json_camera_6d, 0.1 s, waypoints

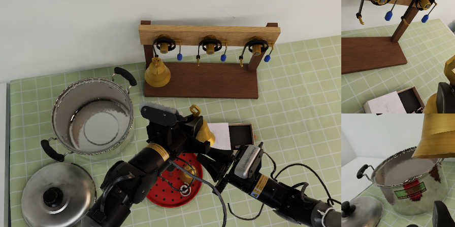R 82 97 795, -84 -47 29, 54 -59 60, 21. L 53 16 723, 58 -46 67, 81 24 -53, 11. Camera 987, 0 -34 -94
{"right": {"position": [0.082, 0.097, 0.795], "rotation": [0.109, -0.658, -0.745, 0.537, -0.591, 0.602], "gripper": 0.021}, "left": {"position": [0.053, 0.016, 0.723], "rotation": [-0.086, -0.853, -0.515, 0.811, 0.240, -0.533], "gripper": 0.011}}

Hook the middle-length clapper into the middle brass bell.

{"right": {"position": [0.098, 0.109, 0.791], "rotation": [0.121, -0.651, -0.749, 0.532, -0.595, 0.603], "gripper": 0.022}, "left": {"position": [0.055, 0.017, 0.728], "rotation": [-0.086, -0.856, -0.509, 0.812, 0.236, -0.534], "gripper": 0.000}}
